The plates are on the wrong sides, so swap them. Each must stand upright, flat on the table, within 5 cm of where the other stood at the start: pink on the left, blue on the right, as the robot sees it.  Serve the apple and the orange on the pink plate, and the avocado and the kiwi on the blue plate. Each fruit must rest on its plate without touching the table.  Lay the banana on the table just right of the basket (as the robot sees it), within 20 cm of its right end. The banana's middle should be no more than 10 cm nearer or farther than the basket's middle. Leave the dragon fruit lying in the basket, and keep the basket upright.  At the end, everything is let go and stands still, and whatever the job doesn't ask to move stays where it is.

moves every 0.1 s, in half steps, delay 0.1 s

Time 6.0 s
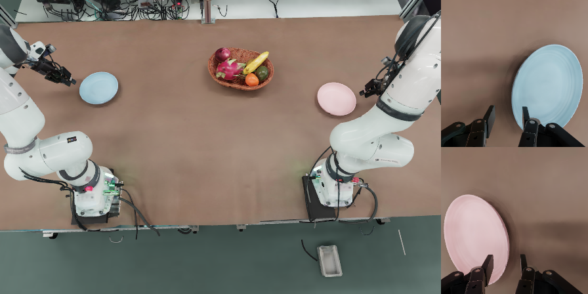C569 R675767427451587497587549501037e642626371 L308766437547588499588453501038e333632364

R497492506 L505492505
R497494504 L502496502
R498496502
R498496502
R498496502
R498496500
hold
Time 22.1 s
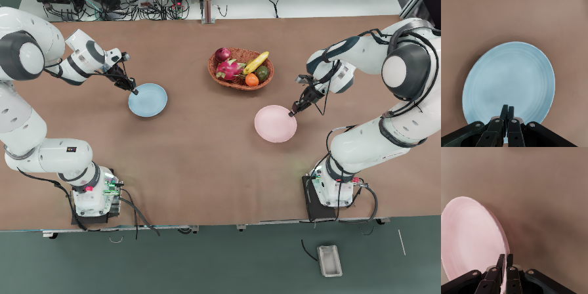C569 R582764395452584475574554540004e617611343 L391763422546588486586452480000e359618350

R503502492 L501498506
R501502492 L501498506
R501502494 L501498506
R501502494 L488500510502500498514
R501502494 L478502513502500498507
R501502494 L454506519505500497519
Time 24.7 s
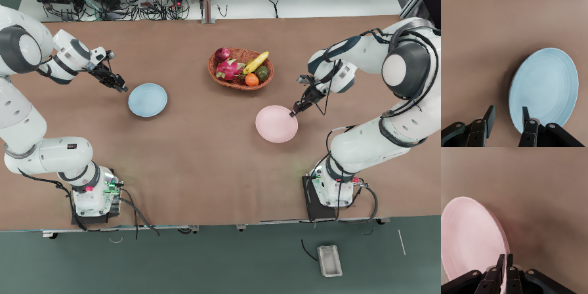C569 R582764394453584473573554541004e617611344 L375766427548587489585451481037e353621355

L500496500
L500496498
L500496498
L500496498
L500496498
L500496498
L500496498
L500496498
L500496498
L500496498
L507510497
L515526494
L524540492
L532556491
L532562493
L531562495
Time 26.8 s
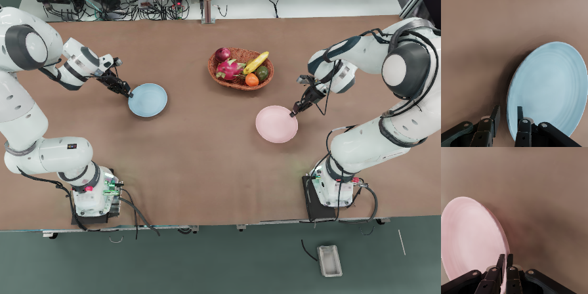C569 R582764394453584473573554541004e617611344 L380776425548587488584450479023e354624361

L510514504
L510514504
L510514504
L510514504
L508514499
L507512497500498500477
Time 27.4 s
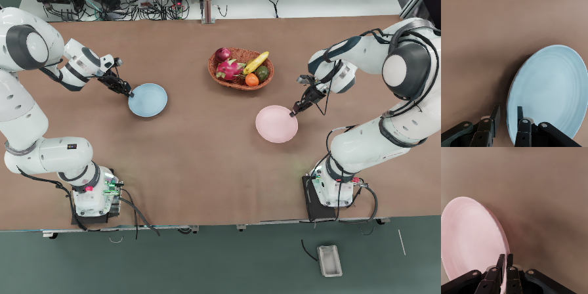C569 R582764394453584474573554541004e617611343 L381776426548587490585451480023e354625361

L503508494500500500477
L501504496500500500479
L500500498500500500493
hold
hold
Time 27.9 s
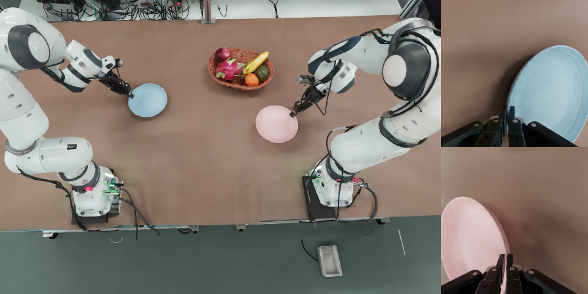C569 R582764394453584474573554541004e617611343 L381777426548587489585451480003e354625362

L500488498
L500478498
L505466497
L511454496
L515446492
L520442487
L515452484
L509464481
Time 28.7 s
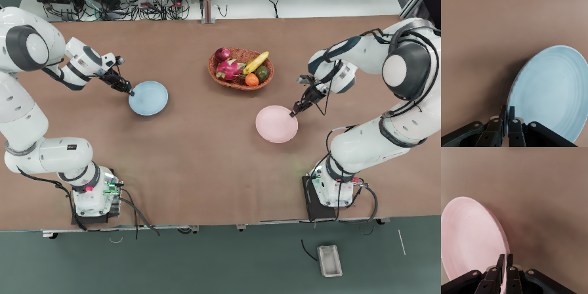C569 R582764394453584474573554541004e617611343 L384773427548587491584451478003e355624359

L503474482496496501497
L501480482494496501497
L501480484494496501497
L500480486496496501497
L500480488
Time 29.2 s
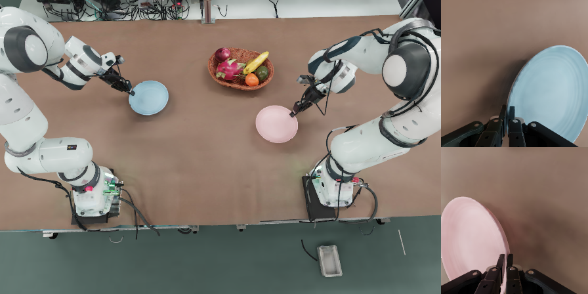C569 R582764394453584474573554541004e617611343 L384772426548587491584451478003e356622358

L500480488
L500480488
L500480488
L500480488
L500480488
L500484490
L499490492
L499498496
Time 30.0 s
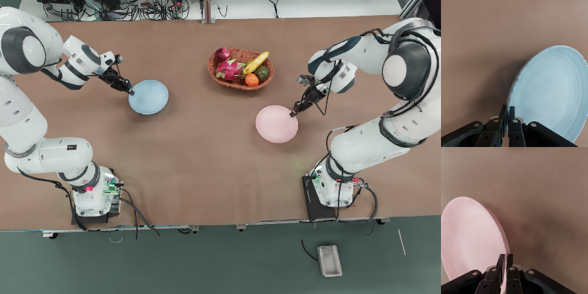C569 R582764394453584474573554541004e617611343 L384769425549587491585451480003e356621356

hold
hold
hold
hold
hold
hold
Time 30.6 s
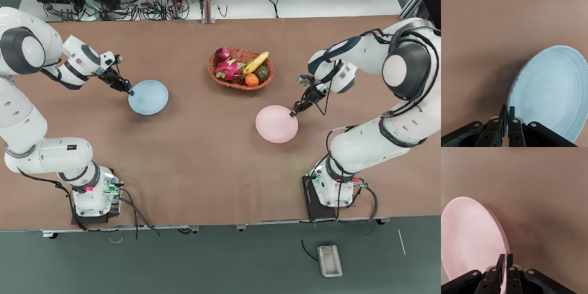C569 R582764394453584474573554541004e617611343 L384769425548587490585451480003e356621355

hold
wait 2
R479500491500496500497 L516500499
R459500481500492500497 L534500493500502500497
R421500465500486500497 L561500488500504500497
R391498450500482498497 L578502482
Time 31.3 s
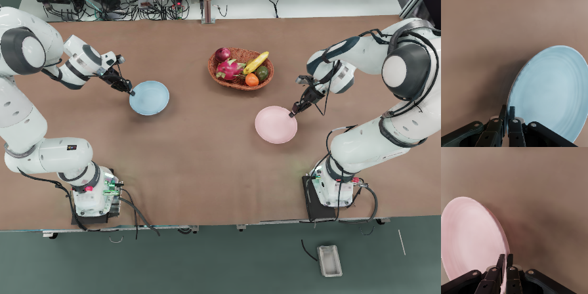C569 R578764392454584472572554544004e616611343 L388769424548587489584451479003e357621355

R366498442502480498497 L591502478500504500497
R356496436502480500497 L595504477
R354496436502478500497 L597504475504500501497
R354494440502480502497 L597504477504500499497
R351494443502480502497 L597504475504500499497
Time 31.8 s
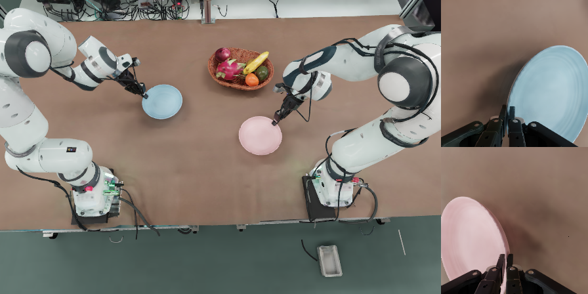C569 R555764380462586466566552555004e610611340 L407769419547587485584451475003e362621355

R349498445499480504497 L595502477504500499497
R345504442499480504497 L595504479
R343510442497480504497 L597506479502500498497
R342516440495480503497 L597508479
R340518439493478503497 L598510482502500498497
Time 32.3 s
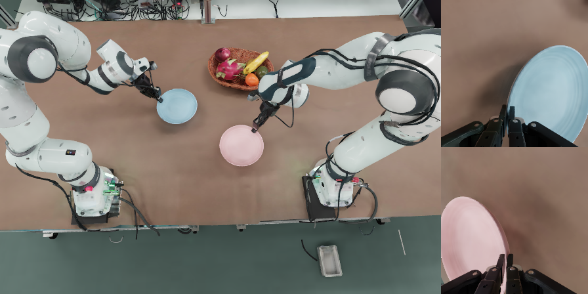C569 R530760368467587463557549566004e604613340 L425768413546587484583451472003e368621354

R342520440494478501497 L602512484
R342522440494476501497 L607512489502500498497
R346530440494476501497 L608514493
R350538441494476501497 L608518495501500496497
R376562451494484501497 L595526499
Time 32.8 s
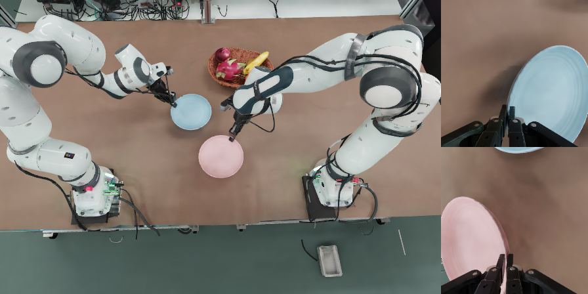C569 R504760357474587459545548575004e593617347 L444768406544588483582452469003e373622354

R401584464492490501497 L585534502
R435594477492494501497 L563544508
R460594487492498499497 L547550512501496496497
R472582495494500499497 L530550515
R478568496 L521548518501496496497
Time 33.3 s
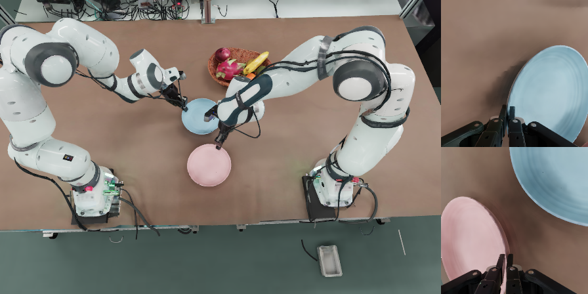C569 R494772353476587457543549576004e582625356 L454773404544588482582452468003e378626358

R481548495 L517534519503496496497
R483534495495496503497 L515522519503496496497
R485524493495496503496 L514514516503498494497
R487524494 L514510516503498494497
R487522494 L512508514503498494497
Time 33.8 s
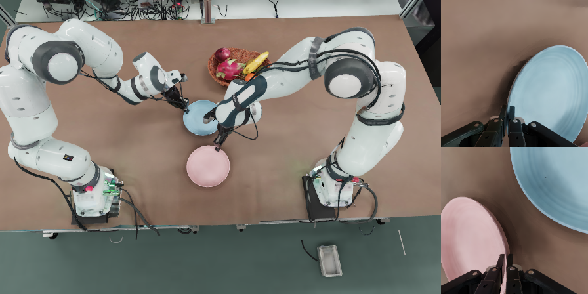C569 R493775353476587457543549575004e580628359 L454776405544588481582452469003e379629362

R487524494 L512508514503498494497
R487524494 L512510514
R489524494 L512510514
R489524494 L512510514
R489524494 L512510514
R489524492 L512510514
R489524494 L510510512
R489522494 L507508509
R491520494 L503506505
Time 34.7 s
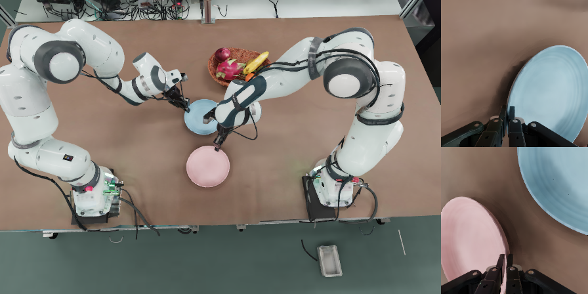C569 R493776353476587456542550576004e579629359 L456777406546587483581451469003e379629362

R491518494
R493518495
R493516495
R495514495
R495512495
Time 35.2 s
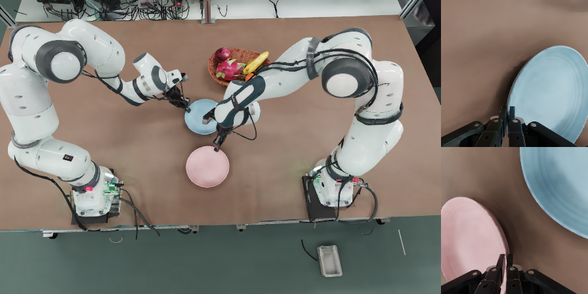C569 R492776353476586456542550576004e579630360 L456778406546587483581451469003e380630363

R495512495
R495512495498500500520 L498500502500500500521
R497512495498500500520 L498500502500500500521
R497510495498500500520 L498500502500500500521
R497506495500500500509 L498500500500500500509
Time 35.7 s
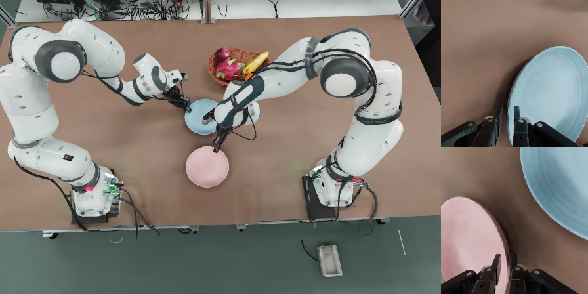C569 R492778353476586455542551575024e578630360 L456778406546587483581451469024e379630363

R503484509 L489480502
R509462520 L481462505
R520442540500502500500 L467442489500506500500
R533424556500504500500 L459422467500510500500
R550426589500516500514 L455428416500522502514
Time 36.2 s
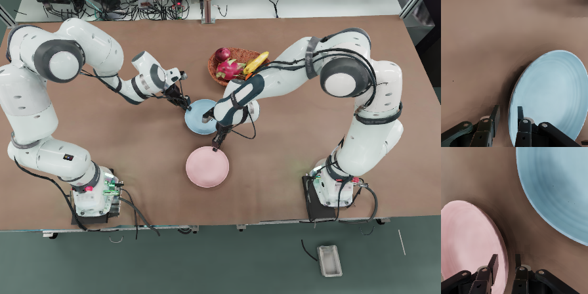C569 R492775357475586456542551575024e580629360 L455774408548586483580449469024e378628361

R564438616500530498514 L453442367499530504514
R577458634501540496513 L465460330499538504512
R584472641499548496500 L476470314499540504500
R568480645497552495500 L497476317499540504500
R549480648497554495500 L515478324499540504500
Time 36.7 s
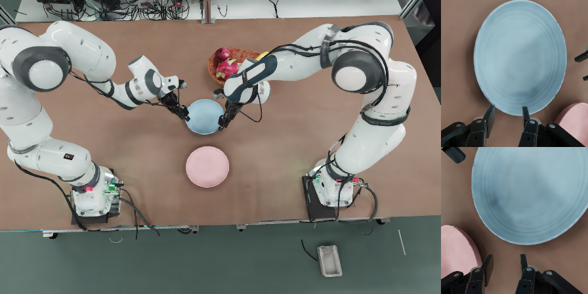C569 R501769384466587464559549564038e588625362 L455768383544585472571448452038e377621351

R520480639498550498500 L523478346501536504500
R493478629498546498500 L527480362502532502500
R479484602498538500500 L515482395502526502500
R477492579498530500500 L503486419502520502500
R484502548498520500500 L489488454503512505500
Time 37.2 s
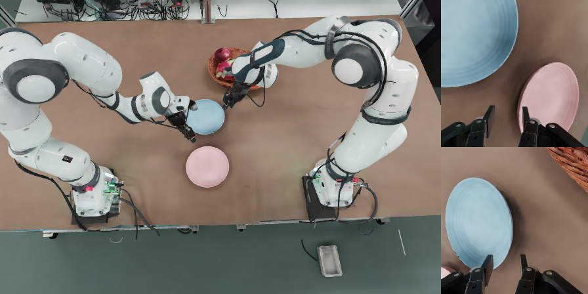C569 R504765408459587475574548547038e590626365 L464767359538585463560447440038e380619344

R492504525498512500500 L480490474503506505500
R496504510498508500500 L476490486503504505500
R497500506498506500500 L473490490503502505500
R499498504498506500500 L473490490503502505500
R497496506 L473490490503502505500
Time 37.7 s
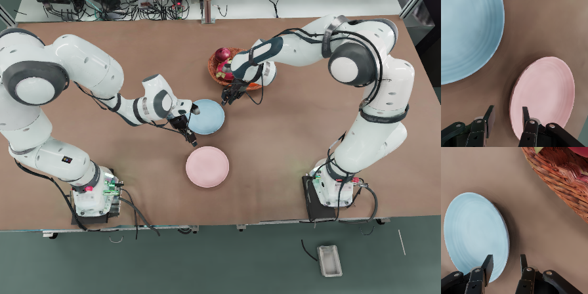C569 R503766410458587475575549544038e590627367 L465767357538585462558447439038e381618343

R497496504 L473490490503502505500
R499496504 L473490490503502505500
R499496504 L477490492
R499496504 L485488495
R499496504 L492490497
R499496504 L496492499
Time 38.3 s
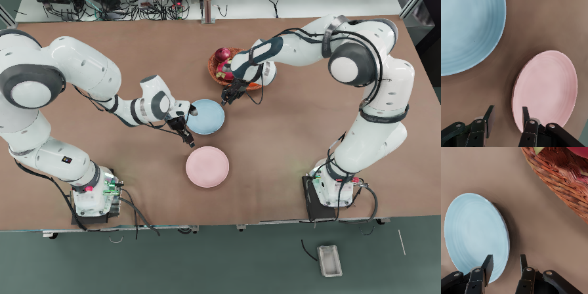C569 R503766411458587476576549544038e590627367 L462766356536586464558449437038e380617341

R499498504 L498496500
hold
hold
hold
L502496500
L502496500
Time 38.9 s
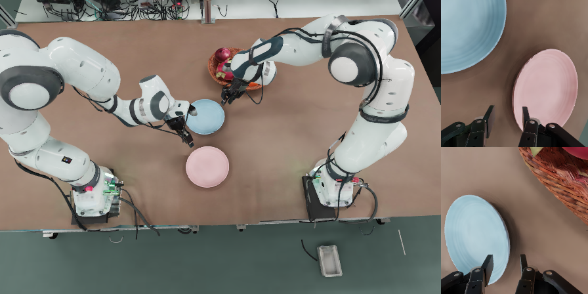C569 R502766411458587476576549542038e590627367 L461766356536586463558449437038e380617340

L504496501
L504496501
L504496501
L504498501
L504498501
L504498501
L504498501
R489514492 L510510491
R480528485 L515524480
R473544481 L521538473
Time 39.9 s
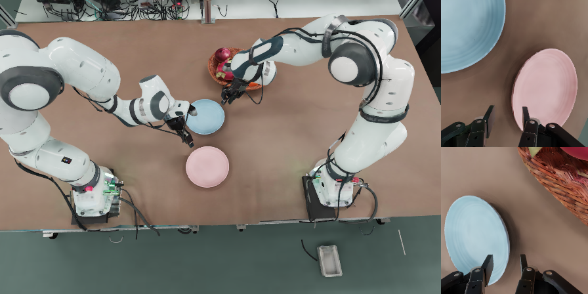C569 R502767411457587476577549542038e589628368 L462766355536586463558448437038e381617340

R469554481 L523554471
R468554485 L523562473
R469550489 L524564478
R473542492502498500485 L525558484498502498486
R477536494502496500485 L530552491498502498486
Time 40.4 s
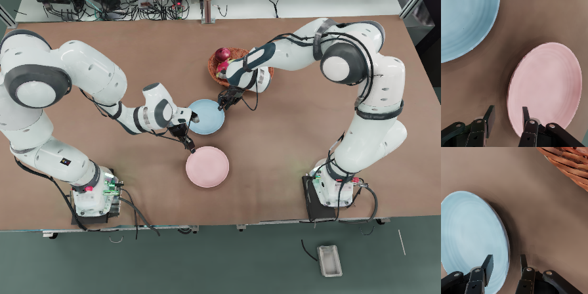C569 R498776407458587476577549540037e585633372 L463772349534587464560450437036e384620343

R483524495504496501486 L531538497499500496487
R488514498 L528528501
R492506499 L524520502
R494500499 L522516504
R494500499 L522514504
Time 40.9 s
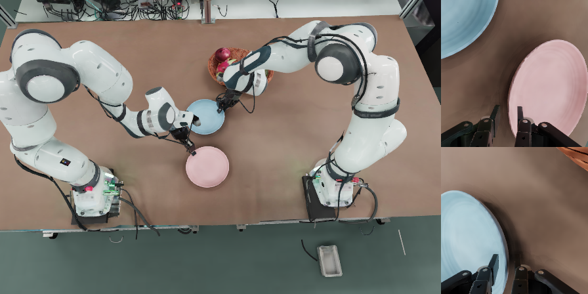C569 R496779407458587476577549541023e583635373 L464775348535586463560449438023e386622347

R496500499 L520514503
L520514503
L520514503
R500502500502498500477 L520514503501502496477
R500502500502498500477 L520514503501502496477
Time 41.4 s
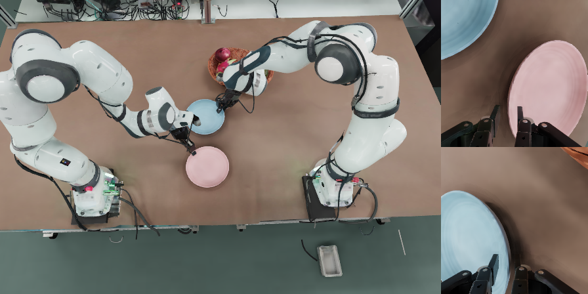C569 R495779407457587476577549542023e583635373 L464775349535586463560449438022e386622347

R502502500500498500478 L520514503501502496479
R502502500500498500492 L518514503501502496493
R504504499 L516516501
R507506497 L516516501
R507486497 L516504503
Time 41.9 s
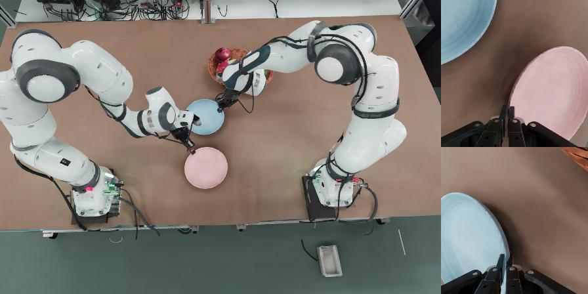C569 R495778407457587476577549542003e584635373 L465775349535586463559449437002e386622347

R509468497 L514494502
R520442499 L509482506
R531418499 L505470507
R541410497 L496464512
R552412492 L490456513
R551438488497500493497 L488464512
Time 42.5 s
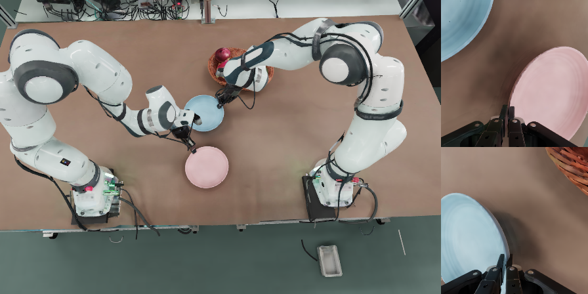C569 R495769409455586477575550543003e586631370 L466772350536586463558448437002e385621346

R545462483497500493497 L485476508
R537480484497500493497 L482488501
R533490483495498493497 L482494497
R529492486495498493497 L482496497
R526490490495498493497 L484496497
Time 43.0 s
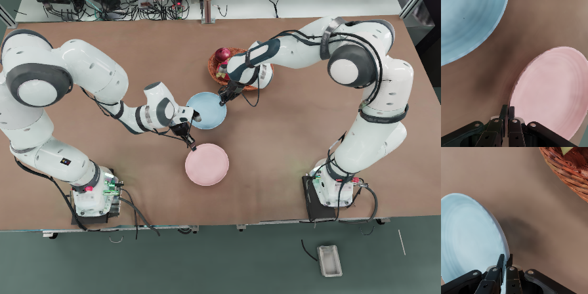C569 R497765408456587478575550543003e588627366 L466770351537585464557448437002e384619343

R526490490497500495497 L486496498
R526490492497500495497 L486494498
R526490492497500495497 L486494498
R524488492497500495497 L486494498
R524488492497500495497 L486494498
R524488492497500495497 L486494498
R524488492497500495497 L488494500
R524488492497500495497 L490496500
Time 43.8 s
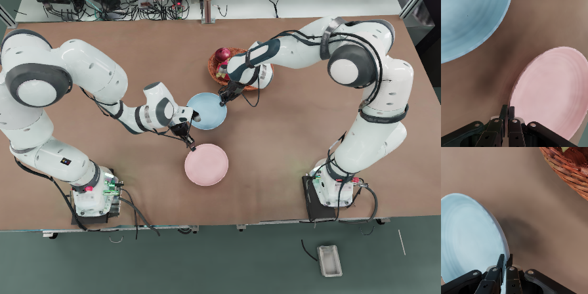C569 R497765408456587477576550542003e589627366 L465769351537585463558448438002e383619343

R524488492497498495497 L494498499
R519488493
R511492496
R507496497
R505498497
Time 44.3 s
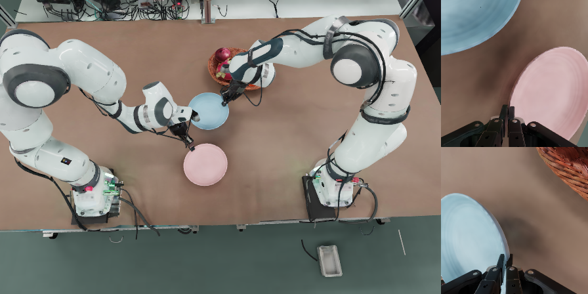C569 R500764408457587476576549542003e590626365 L464769350536586463558448438002e383619342

hold
hold
R525500498500502498497 L480500513500496500498
R547500496 L459500526500494500498
R584500493500506498497 L428498545500490500498
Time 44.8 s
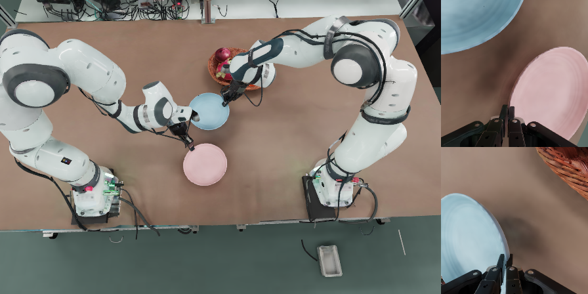C569 R502764407458587476577549541003e591625364 L462770352536586463560449438002e381618342

R610500494500508500497 L405496558500488500498
R627498492502508502497 L390494567502488498498
R635496490502510502497 L384494568503486496498
R633494489503510505497 L385492568503486496498
R631492489503510505497 L388492567503486494498
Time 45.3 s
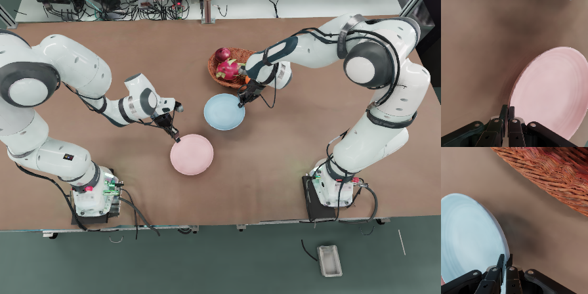C569 R525766407457588478580548536003e599620360 L442770364538586466567450445002e375616340

R629490491503508505497 L392492567503486494498
R627490492502508502497 L392494567503488494498
R626490496501510504497 L392494567503488494498
R624490500503510505497 L390496567503490496498
R623492504503510505497 L389496569503490496498
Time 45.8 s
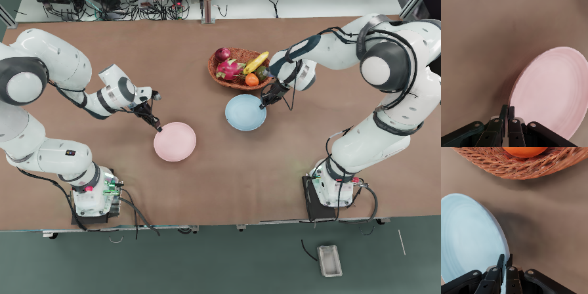C569 R551767406457588481583547530003e607615354 L420769377542586471572449453002e368614338

R623492506503510505497 L389496569503490496498
R622492508503510505497 L391496569503490494498
R624492510503508505497 L393496574505490495498
R626492512503508505497 L396496578505488495498
R625492514504506503497 L397496585505488495498
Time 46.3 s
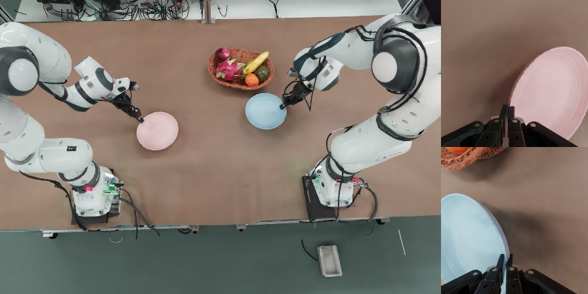C569 R576767407454588484585548523003e614613351 L397769388544587476577450461002e361614339

R627494519506506503497 L397498586503490494498
R626494521506506503497 L394502588503490494498
R626496523504506503497 L392508588503490494498
R626496523504506503497 L392514590503490494498
R625496529504508501497 L390520589501490494498
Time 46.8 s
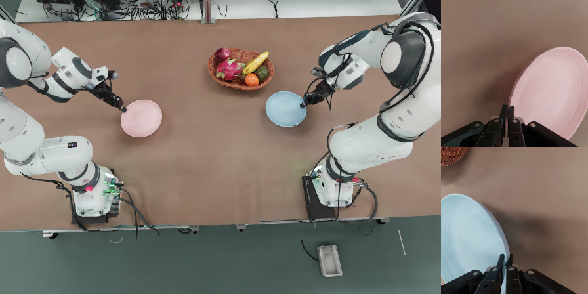C569 R601768409453587487586548517003e621613350 L376766401546587482581451469002e355614341

R626498535504508501497 L388524591501490494498
R627500541504506501497 L386526593501490494498
R628504545504506503497 L384528592501490494498
R632510548502506502497 L384528592501490496498
R636518549502506502497 L382528592501490496498
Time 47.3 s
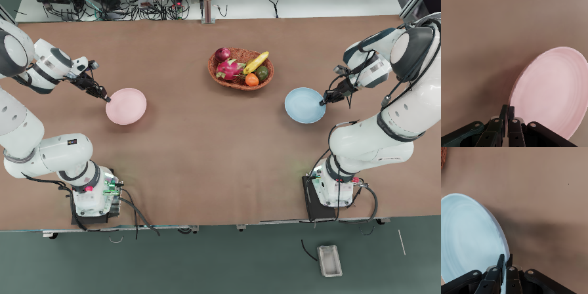C569 R625766413452587493587549511003e627614352 L355765414549586487584450478002e347618348

R638522551500504500497 L380528592501490496498
R640524551500504500497 L378530591501490496498
R639524553500504500497 L376532591500490498498
R639524555500504500497 L376534591500490498498
R637530553500504500497 L378538590500490498498
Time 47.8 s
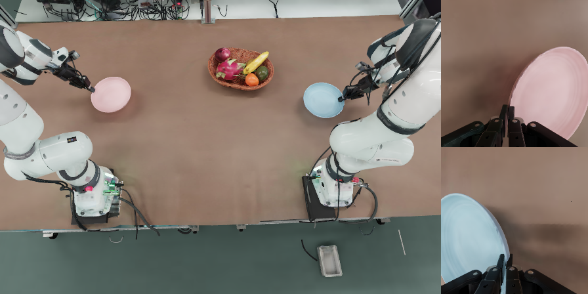C569 R649766419451587497587549505003e634617359 L333764428550586493585449485002e339624356

R633536552500502500497 L378542588498488498498
R606552544 L401560573498492500498
R579566535498498500497 L424576558498494500498
R546570526 L455582541
R525568520 L475582528
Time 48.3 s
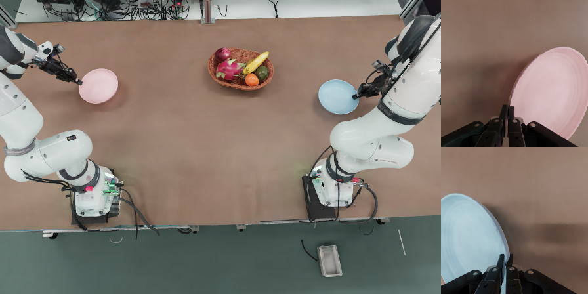C569 R666772424451587498587549501003e641623368 L317768438551586496585449491002e332631363

R513550520 L486564522
R510532524504496499497 L489548520
R510520528506496499497 L489536520
R510514528508498499497 L489532520
R510514528508498499497 L489532520
